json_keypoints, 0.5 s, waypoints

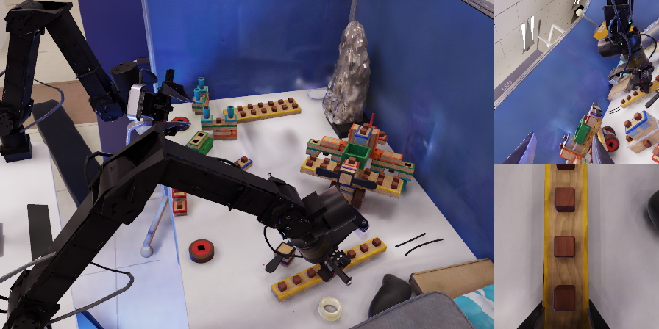R 545 -354 22, 51 5 -86, 8 -100 0, 31. L 381 -4 211, 48 -85 23, -38 -43 -82, 44. Camera 161 -819 740, 31 71 -63, 92 -40 0
{"right": {"points": [484.2, -359.7, 125.1, 542.8, -328.6, 21.8, 547.1, -379.8, 21.6]}, "left": {"points": [324.2, 97.9, 183.7, 369.1, -18.0, 184.5, 393.5, 9.8, 237.4]}}

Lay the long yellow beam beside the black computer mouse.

{"right": {"points": [483.9, -359.6, 121.9, 542.5, -345.7, 17.6, 543.9, -365.7, 17.7]}, "left": {"points": [324.3, 97.9, 183.8, 369.0, -18.2, 184.2, 393.8, 10.0, 237.9]}}
